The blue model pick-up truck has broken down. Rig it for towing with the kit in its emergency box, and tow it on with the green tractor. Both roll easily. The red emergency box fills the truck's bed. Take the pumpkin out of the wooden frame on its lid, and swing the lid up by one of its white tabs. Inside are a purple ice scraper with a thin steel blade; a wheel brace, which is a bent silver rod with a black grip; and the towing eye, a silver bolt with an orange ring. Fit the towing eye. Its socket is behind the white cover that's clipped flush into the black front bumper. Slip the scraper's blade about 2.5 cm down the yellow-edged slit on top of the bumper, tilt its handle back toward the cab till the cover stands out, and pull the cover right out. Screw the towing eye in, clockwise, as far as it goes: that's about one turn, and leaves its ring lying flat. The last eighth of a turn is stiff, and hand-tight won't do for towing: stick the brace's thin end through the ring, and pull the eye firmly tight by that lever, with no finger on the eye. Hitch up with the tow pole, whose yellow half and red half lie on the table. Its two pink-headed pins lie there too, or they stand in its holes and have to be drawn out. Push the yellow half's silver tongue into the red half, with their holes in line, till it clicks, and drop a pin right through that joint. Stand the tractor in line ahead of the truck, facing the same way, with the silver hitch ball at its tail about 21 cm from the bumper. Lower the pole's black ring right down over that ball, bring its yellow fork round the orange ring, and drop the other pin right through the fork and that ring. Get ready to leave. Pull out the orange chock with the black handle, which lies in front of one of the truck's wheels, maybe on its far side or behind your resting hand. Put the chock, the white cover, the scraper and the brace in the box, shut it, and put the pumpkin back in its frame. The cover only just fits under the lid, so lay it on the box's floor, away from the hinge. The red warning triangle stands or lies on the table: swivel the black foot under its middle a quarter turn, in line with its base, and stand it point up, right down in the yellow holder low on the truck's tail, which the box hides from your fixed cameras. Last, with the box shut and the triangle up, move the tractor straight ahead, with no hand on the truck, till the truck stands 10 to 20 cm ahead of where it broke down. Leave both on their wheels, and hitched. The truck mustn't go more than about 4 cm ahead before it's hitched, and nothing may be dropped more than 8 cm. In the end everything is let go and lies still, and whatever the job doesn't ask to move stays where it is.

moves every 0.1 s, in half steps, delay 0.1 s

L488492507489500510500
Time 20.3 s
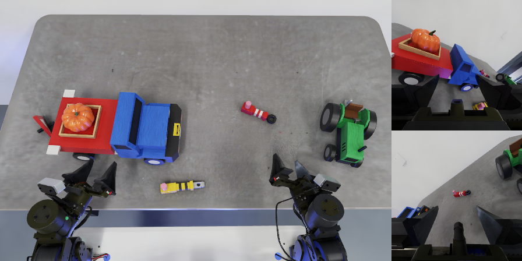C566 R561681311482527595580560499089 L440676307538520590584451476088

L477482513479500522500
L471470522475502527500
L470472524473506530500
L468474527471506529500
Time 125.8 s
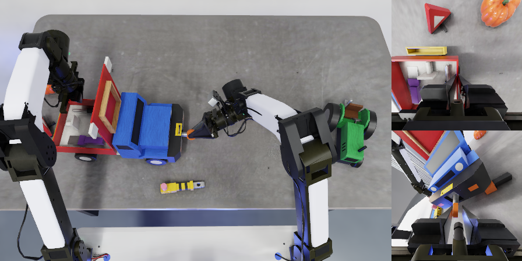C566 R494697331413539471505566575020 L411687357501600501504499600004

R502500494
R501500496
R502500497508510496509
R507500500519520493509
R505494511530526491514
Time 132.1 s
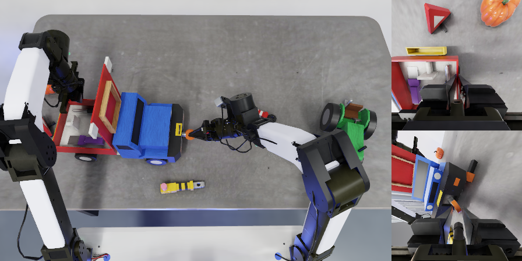C566 R496696332414550506549581532023 L412687357502600501504499600007

R552466494506494502515 L497502498499502502514
R556448491493500507509 L493510496495504504500
R530456486491498511505 L493512496495502504500
R503468485495492511500 L493508496
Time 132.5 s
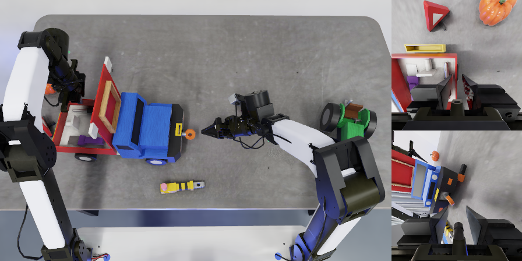C566 R507693333417555509555578530040 L413686358502600503503497600024

R488474485500490512500 L497504498
R488474490504490512500 L498504496
R488474490504492512500
R487474491504492512500 L500470500
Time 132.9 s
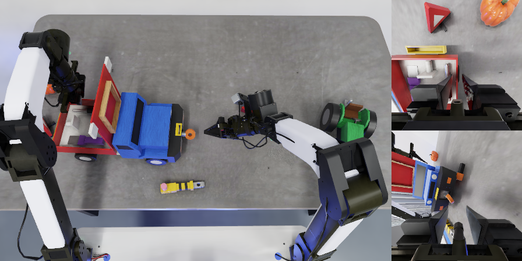C566 R508693332416554508554579528040 L412687357501600501504499600024

R490480493503494509500 L499440502
R493488496501496506500 L499444497
R497494498 L512470474504500498500
R498496499 L521488464510500499500
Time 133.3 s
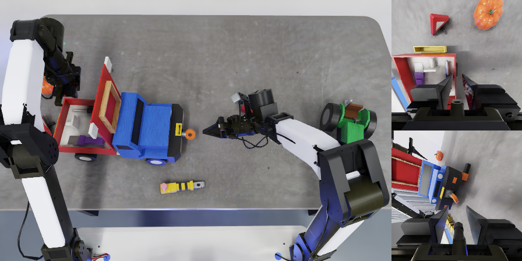C566 R507690332414551506550581530040 L412678357501600502504498600024

L524482478517498499500
L521486490518498498507
L517496489514498497507
L515496491511498498500
